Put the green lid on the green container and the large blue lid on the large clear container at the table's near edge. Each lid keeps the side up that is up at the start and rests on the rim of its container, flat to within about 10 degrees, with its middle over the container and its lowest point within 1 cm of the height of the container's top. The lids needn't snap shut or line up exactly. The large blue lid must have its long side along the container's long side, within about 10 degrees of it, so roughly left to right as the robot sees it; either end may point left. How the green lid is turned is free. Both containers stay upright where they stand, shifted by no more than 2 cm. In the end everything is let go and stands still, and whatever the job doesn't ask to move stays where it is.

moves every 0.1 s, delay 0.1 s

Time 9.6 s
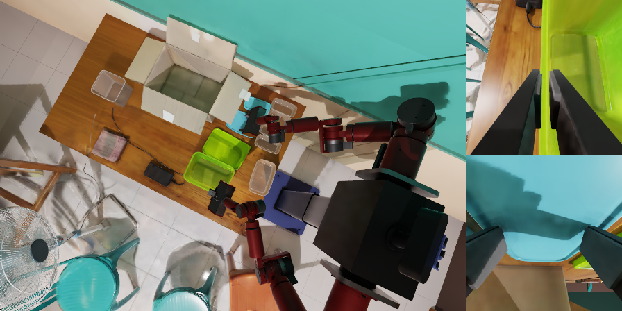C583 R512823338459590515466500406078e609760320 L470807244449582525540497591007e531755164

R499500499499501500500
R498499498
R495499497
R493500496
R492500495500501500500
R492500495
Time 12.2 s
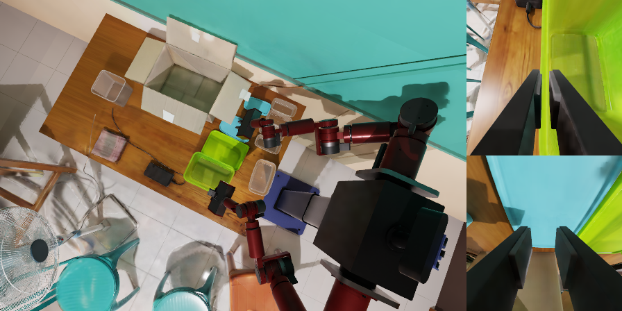C583 R507813335457589518461500408022e604755318 L470807244449582525540497591007e531755164

R522497528501502502500
R522497529502501502500
R517498523
R513499517501501501500
R506499509
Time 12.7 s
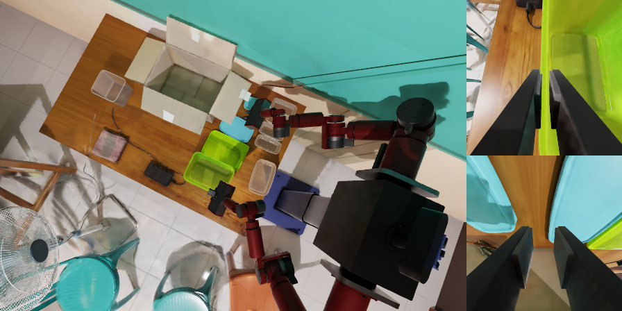C583 R516811347455587521459500409021e613762325 L470807244449582525540497591007e531755164

R502501503
hold
hold
R500505501
R500510501
R500515501
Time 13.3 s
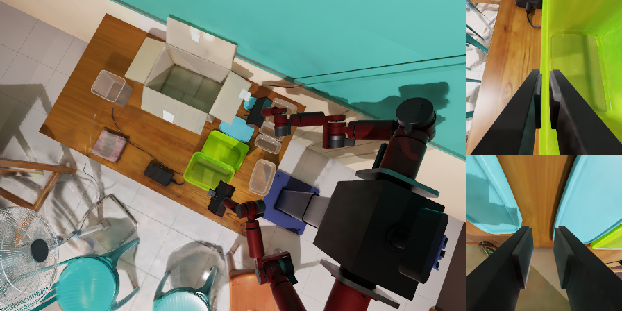C583 R516813348454587521458500409021e615763325 L470807244449582525540497591007e531755164

R500519501500499500500
R500518500
R501516500
R501513500
R501511500
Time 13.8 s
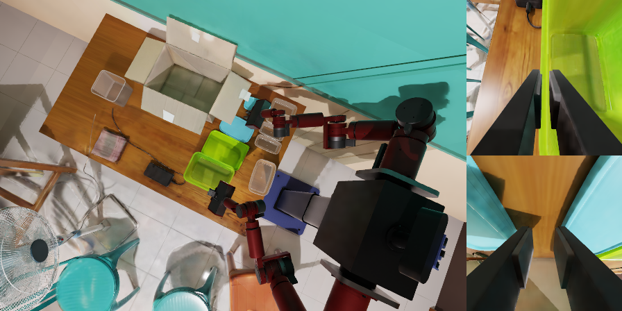C583 R516822348454586520459500409021e615764325 L470807244449582525540497591007e531755164

R500508500
R500506500
R499503497
R498500494
R497500494
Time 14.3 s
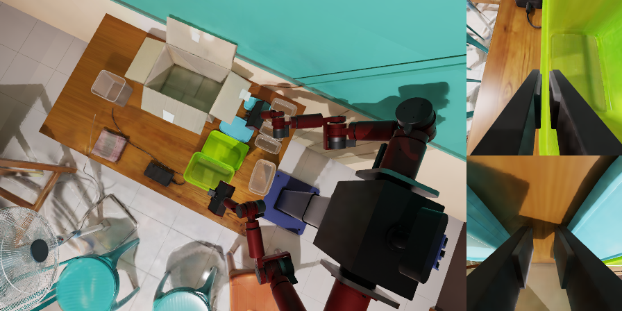C583 R516824347454587520459500409021e615764324 L470807244449582525540497591007e531755164

R497500495
R498500497
R499500498
hold
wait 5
R500495498
